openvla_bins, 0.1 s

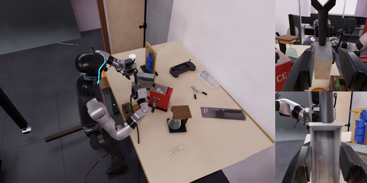R -12 -29 1026, -32 -81 49, 94 -22 25, 36. L -30 -86 1020, 34 60 -72, -94 24 -24, 36. Camera 965, 0 -64 -77

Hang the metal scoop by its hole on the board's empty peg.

128 128 128 128 128 128 1 128 128 128 128 128 128 113
